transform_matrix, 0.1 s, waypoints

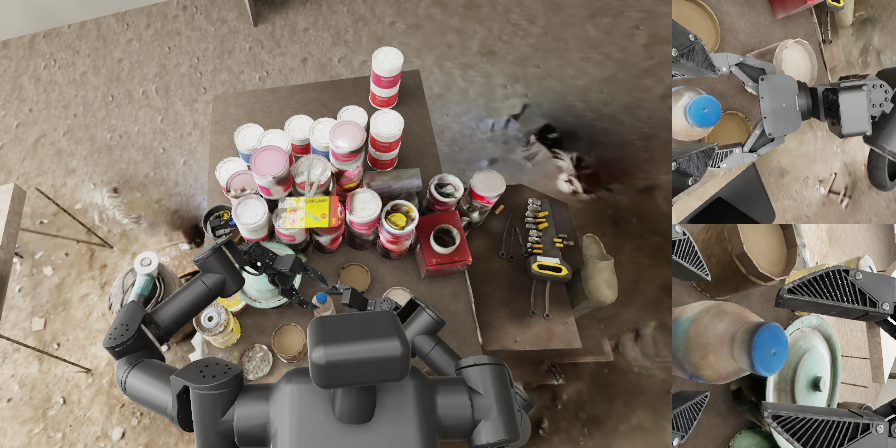R 314 76 111, 18 80 -57, 97 -22 0, 95. L 318 75 205, -30 -70 -64, -92 39 0, 62. Camera -44 13 1443, 43 1 -90, -2 -100 -2
right matrix: 0.129 0.975 0.182 0.314 0.554 -0.223 0.802 0.076 0.822 -0.002 -0.569 0.111; gripper: 0.095
left matrix: -0.252 -0.919 -0.303 0.318 -0.591 0.394 -0.704 0.075 0.766 0.001 -0.643 0.205; gripper: 0.062

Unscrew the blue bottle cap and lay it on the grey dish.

right matrix: 0.134 0.973 0.186 0.314 0.551 -0.229 0.803 0.076 0.824 -0.005 -0.567 0.111; gripper: 0.055
left matrix: -0.248 -0.922 -0.297 0.318 -0.602 0.387 -0.698 0.075 0.759 0.006 -0.651 0.206; gripper: 0.023
